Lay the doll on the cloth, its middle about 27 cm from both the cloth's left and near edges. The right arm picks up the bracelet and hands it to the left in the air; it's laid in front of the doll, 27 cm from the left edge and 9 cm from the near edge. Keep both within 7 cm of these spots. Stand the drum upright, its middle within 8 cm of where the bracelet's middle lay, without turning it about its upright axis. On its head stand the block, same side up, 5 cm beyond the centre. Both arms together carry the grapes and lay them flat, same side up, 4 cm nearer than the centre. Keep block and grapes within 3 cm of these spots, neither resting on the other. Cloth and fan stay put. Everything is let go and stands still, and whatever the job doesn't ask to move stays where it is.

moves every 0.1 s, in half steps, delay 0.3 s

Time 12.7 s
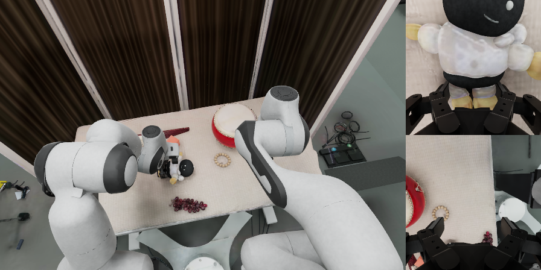C556 R546700358498600500506500400085e557615240 L446773381500600500510500401064e432622311

R498504502500500500460 L500496498
R497508504500500500460 L500490498
R492518509500500500460 L500470498
R488526512500498500464 L500452500
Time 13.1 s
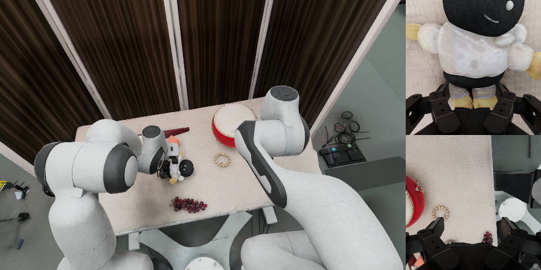C556 R546700358498600500506500400083e557615241 L446773381500600500510500401064e432621310

R481538517500498500472 L502430502
R478542520500498500481 L500426500
R477548524500498500490 L496428497500498500490
R477550526 L492434499
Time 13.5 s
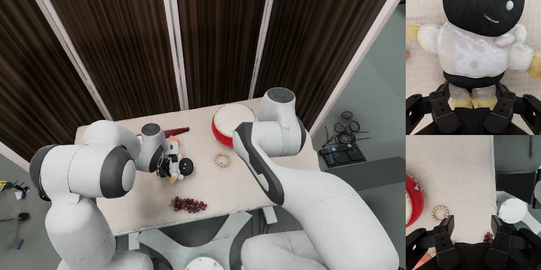C556 R544704359498600499507500400051e556614243 L446767381499600500510500401064e432619306

R477550524 L478452496
R477550524502498500500 L468468496498498498490
R475550524 L448492494
R475552524500496500500 L438504494
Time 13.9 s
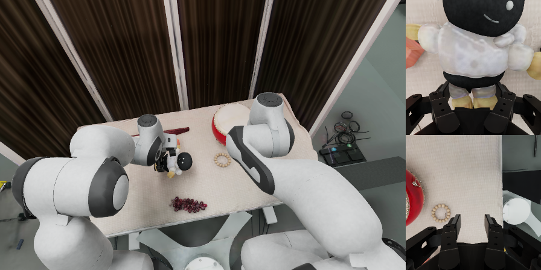C556 R540713364498600499508499400037e556611252 L445754380499600500511500401064e431613296

R475552524 L432512493502498500490
R477550526 L434514495
R477548526500498498500 L436516496
R475548524 L433516497
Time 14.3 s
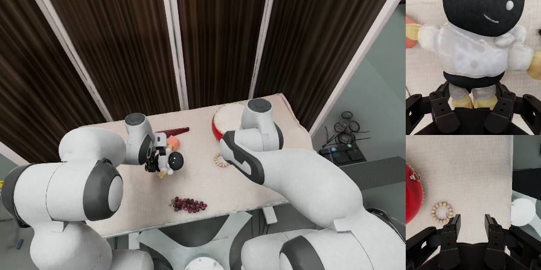C556 R535724368499600499511500401037e554608263 L434753379500600499513499401064e429612293

R475550526 L431516497500498500490
R477550526502498500500 L433516497
R479550526 L433514497
R477550524500496500500 L433514497502498498490
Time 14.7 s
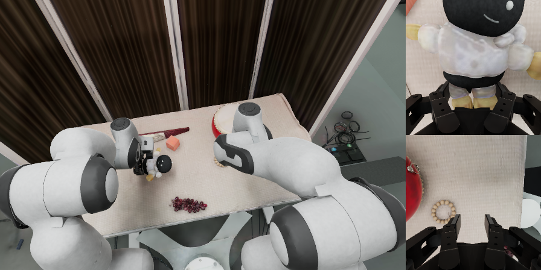C556 R530734373499600499512499401037e552607276 L420757377499600499514499401064e426613295

R477550524 L431514497
R477550526 L433516497
R477550526502498498500 L435516500
R479546523 L439514499502498500490
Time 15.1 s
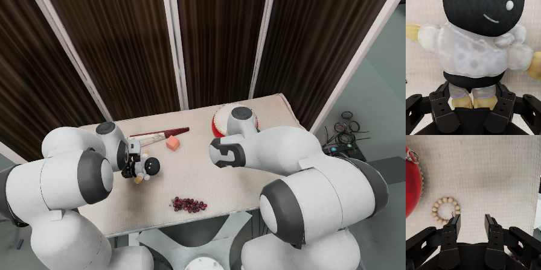C556 R526744377499600499514500401037e549608289 L406761375500600499516499401064e422615298

R487530516 L459508500
R489524514500498500500 L471510501
R489522514 L477514504
R487528514 L471516503
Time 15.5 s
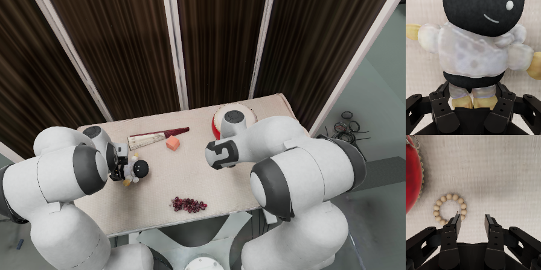C556 R521754381500600500515500401037e546611301 L393765374499600500517500401064e418617301

R492522511 L477510502
R494512509 L489506504
R495510507 L493508505
R493514507 L491512504
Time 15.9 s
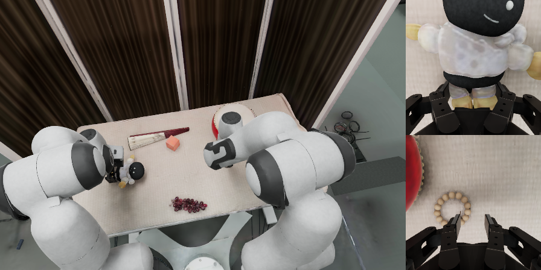C556 R520758383499600500516500401037e545613306 L388768373499600500517500401064e415618304

R495516507500498500500 L491512504
R497510506 L493506505
R497508506 L495506505
R495510505 L497508506
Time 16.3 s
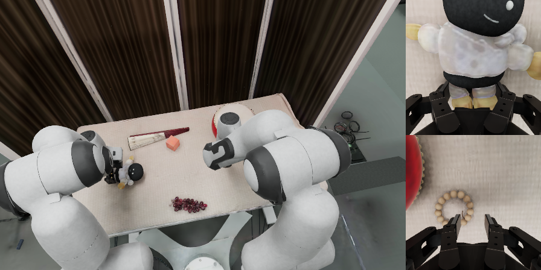C556 R518760385499600500517500401037e544615309 L387771373499600500517500401064e414620306

R497508506 L499506506
R499506504 L499500506
L499496504
L499496504
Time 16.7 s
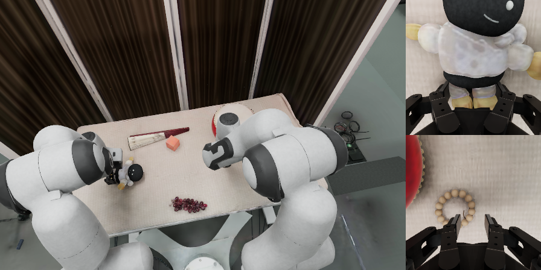C556 R517762385499600500517500402037e544615311 L386773373499600500517500401064e413621308

L499496504
L499496504
hold
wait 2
L500498500500498500521
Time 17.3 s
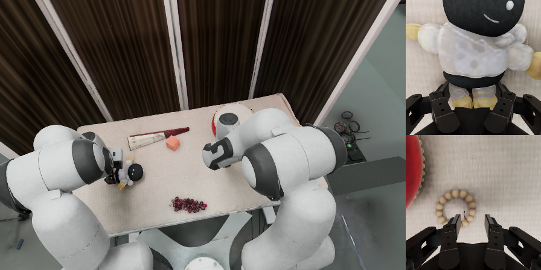C556 R518762386499600500517500402037e544616312 L386773374499600500517500401064e413621308

L500500500500498500521
L500500500500500500521
L500500500500500500516
L500500500500500500507
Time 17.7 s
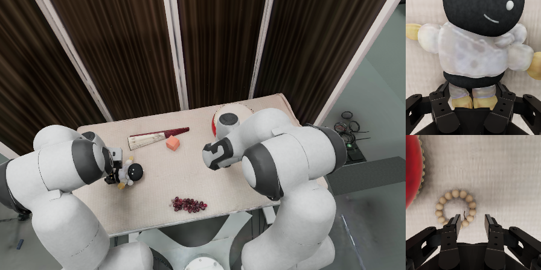C556 R518762386499600500517500402037e544616312 L386772374500600500517500402066e413621308

hold
hold
hold
R500514500
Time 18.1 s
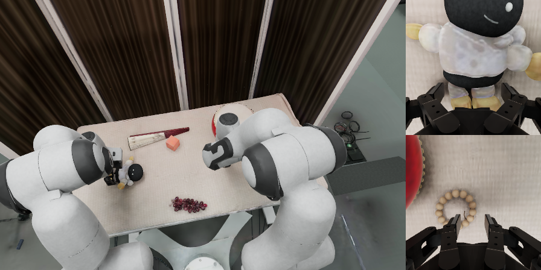C556 R518762386499600500517500402037e544616312 L386772374500600500517500401085e413621308

R502528500
R502530502
R502522502
R500512502
R500514500
R500516500
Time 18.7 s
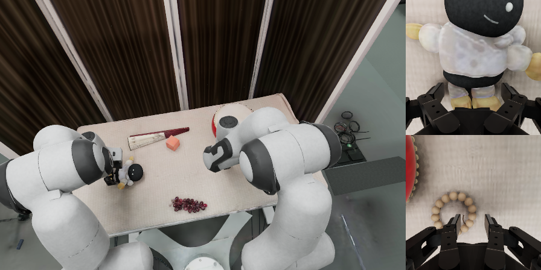C556 R518767386499600500517500402037e543618316 L386772374500600500517500402085e413621308

R500516502
R500510502
R500508500
R502506500
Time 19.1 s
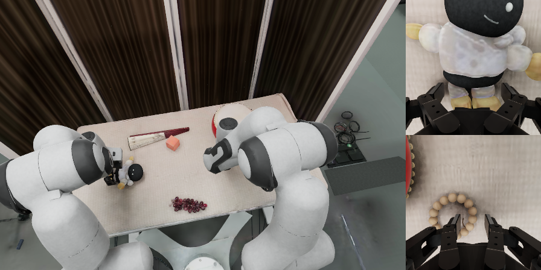C556 R518770386499600500517500402037e543619318 L386772374500600500517500402085e413621308

R500504500500500498463
R500502500500500498463
R498500500500500500466
R500498500500500500475
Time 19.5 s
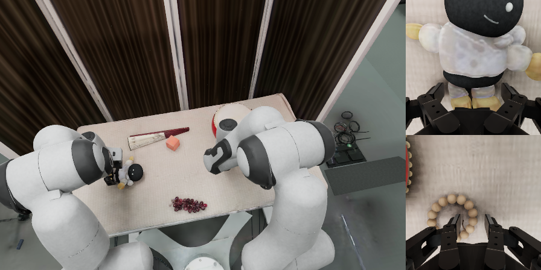C556 R518772386500600500517500402035e542620319 L386772374500600500517500402085e413621308

R502498500500500500483
R500498500500500500487
R500498500500500500487
R500498500500500500487
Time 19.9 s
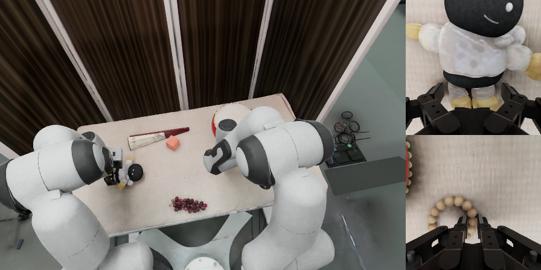C556 R518772386500600500517500401013e542621320 L386772374500600500517500402085e413621308

R500494498 L500494500
R500492498 L500488500
R496482497500500502490 L500470498
R494474497499500506490 L500458498
R491464492498500512490 L501440496499500494460
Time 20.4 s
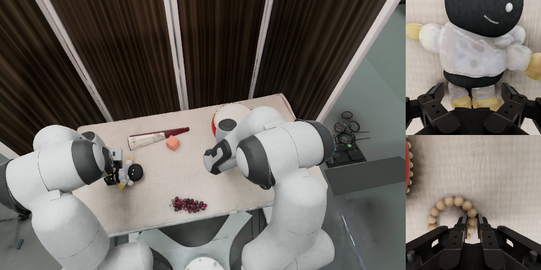C556 R518772386500600500517500402013e542620319 L386772374500600500517500402085e413621307

R490460490495500515490 L500434498500500488460
R480458486496500522490 L508432500504500478460
R472460485495500528490 L516438501505500472463
R471462482494500531490 L535450500506502469472
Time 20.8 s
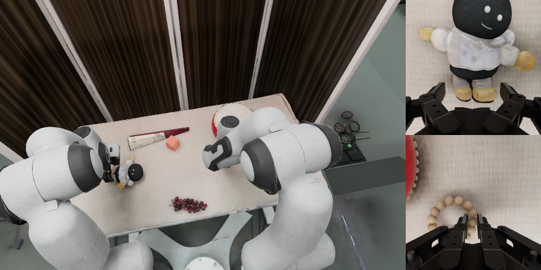C556 R516766385495600499517500401013e544617315 L386762374502600500518500402078e415617300

R471462480494500533490 L542454504506502467481
R468460484496500534490 L556460505506500467489
R467460483496500534490 L562464504506500467500
R471462482494500533490 L566466505508500467500
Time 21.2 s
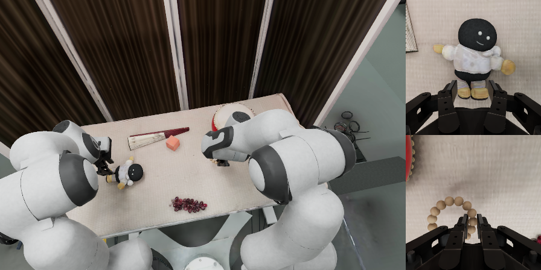C556 R511758382476597496517500401013e547614308 L390750374521598503517499402043e417613292

R471462482494500533490 L566468505508500467500
R470460484494500533490 L562466504506500467500
R468460484496500534490 L562466504506500467500
R470460484496500532490 L564464506508500467500
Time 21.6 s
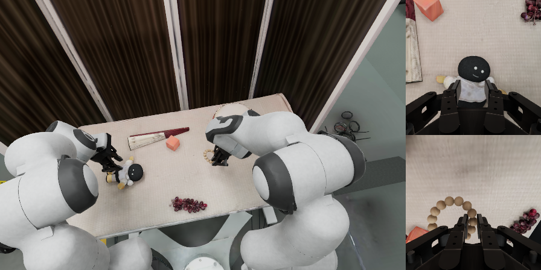C556 R505750379454588492517500401013e548612303 L403742374543590507517499402037e418611288

R474462487496500532490 L564466504508500469500
R472462485494500531490 L565466502506500469500
R472462485494500533490 L562466504506500469500
R472460485494500533490 L560466503508498467500
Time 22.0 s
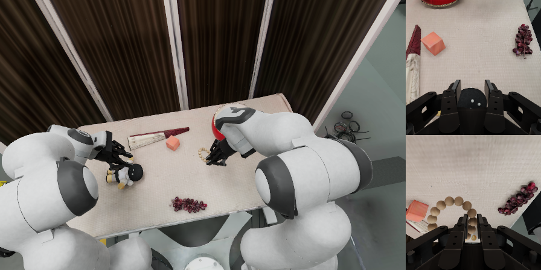C556 R498741376435575488518500402013e549611300 L416735375563577510517499401037e419611286

R472460485496502534490 L562466504508498467500
R472462485496502532490 L562468504508500467500
R472464485494500531490 L562468506506500469500
R472464485494500531490 L562468508506498469500
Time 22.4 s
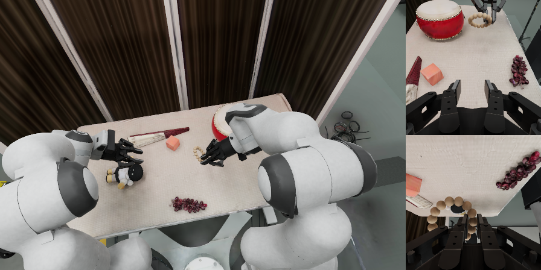C556 R492733372419556485518500402013e551611300 L429727375579559513517499401037e419611286

R474464489494502531490 L562468506508498469500
R474464485494502531490 L562468506508498467500
R474464485494500531490 L560472505506500469500
R485480493496500520490 L536486505504500480500
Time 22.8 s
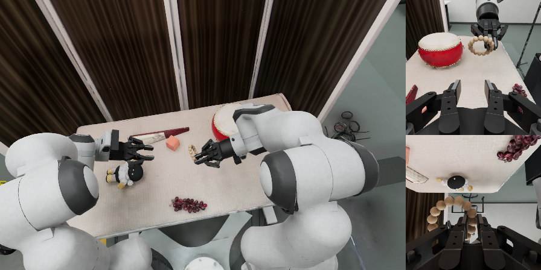C556 R486725369408536484518500402013e552611302 L442720376591539515517499401037e418611288

R489486496497500516490 L531492508503498484500
R487480495497500516490 L531488508505498483500
R485478493497500518490 L540490506506500481500
R493492497498502510490 L525500507502498488500
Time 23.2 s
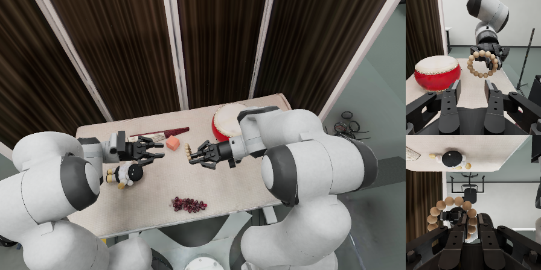C556 R482719366403519483518500402013e553612305 L453715376596522516516499401037e418612291

R494494497499502508490 L517498507501498492500
R494492497499500508490 L517498505503498493500
R494492497499500508490 L521498506504500491500
R494496499499500506490 L517502505501498492500
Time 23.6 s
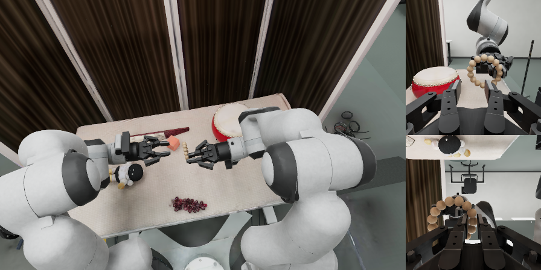C556 R479715365402508483517500402013e554613307 L459713377598510517517499401037e417613294

R496496499499502506490 L511502506501498492500
R496496497 L507500505
R498498498499500504490 L511502504501500494500
R496496497499500504490 L513502507501498494500
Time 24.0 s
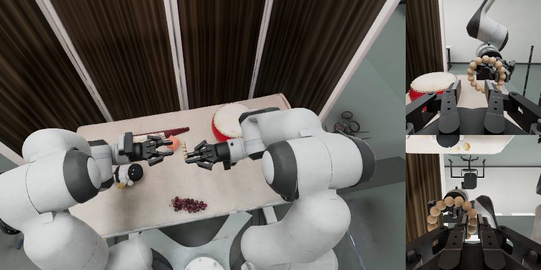C556 R478713364402504483517500402013e554613307 L462712377599504517517499401037e417614296

R496496499 L509502506
L503506505
L499502504
L499502504
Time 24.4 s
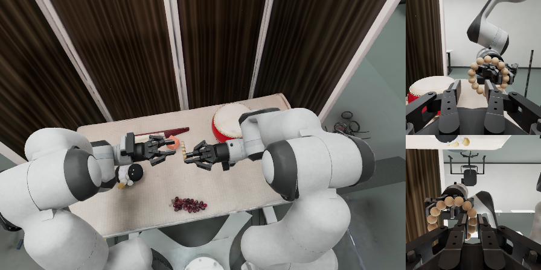C556 R477712364402501483517500402013e554613308 L464712378599500517517499401037e416615297

hold
hold
hold
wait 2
L510500502
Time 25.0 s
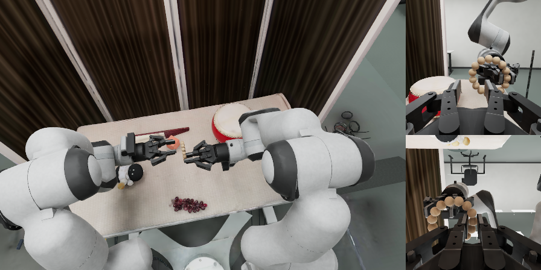C556 R477712364401500483517500401013e554613308 L465712378598500518518499402037e416615298

L518498503
L528498503
L528498503
L524496503
L518496503
L514498503
